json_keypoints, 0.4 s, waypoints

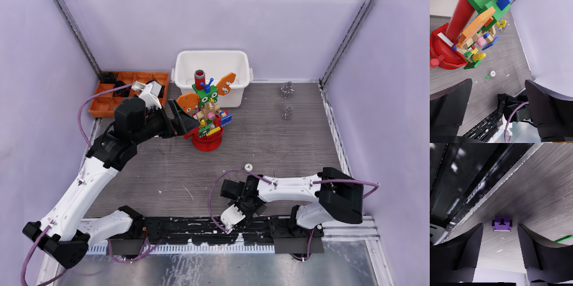R 90 -145 19, 0 -2 -100, 74 67 -1, 57. L 256 91 344, 69 -64 -34, -33 -69 64, 86. Camera -171 7 968, 49 -1 -87, -1 -100 0
{"right": {"points": [89.6, -143.0, 139.0, 61.4, -170.9, 19.5, 118.2, -119.7, 18.5]}, "left": {"points": [173.9, 168.4, 385.6, 239.1, 54.8, 378.3, 273.6, 128.0, 310.6]}}

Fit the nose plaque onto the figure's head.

{"right": {"points": [89.5, -143.1, 138.1, 60.9, -169.3, 18.3, 118.3, -118.7, 18.0]}, "left": {"points": [173.9, 168.2, 384.5, 239.0, 54.5, 377.4, 273.4, 127.9, 309.1]}}
